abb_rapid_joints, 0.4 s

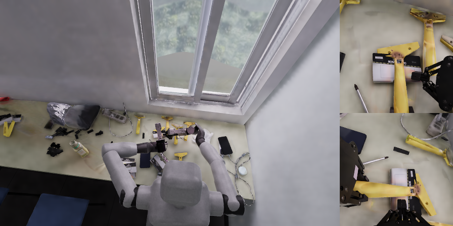R joints 56 -2 -68 -23 15 -25 50, 520 127 30, 5 86 -51, 93 15 33, 0. L joints -74 39 106 -104 -135 -8 66, 443 142 27, 45 6 -89, 26 -96 7, 28. Camera -99 48 1328, 54 3 -84, 8 -100 1
T_ROB_R: MoveAbsJ [56.2,-1.7,-68.1,-22.8,15.1,-25.1,50.4], vmax, fine, tool0;
T_ROB_R: g_MoveTo 0.0;
T_ROB_L: MoveAbsJ [-74.0,38.8,106.5,-104.0,-134.8,-8.5,65.6], vmax, fine, tool0;
T_ROB_L: g_MoveTo 27.7;

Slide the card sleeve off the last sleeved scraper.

T_ROB_L: MoveAbsJ [-73.6,39.7,105.4,-102.3,-134.0,-4.9,63.9], vmax, fine, tool0;
T_ROB_L: g_MoveTo 0.0;
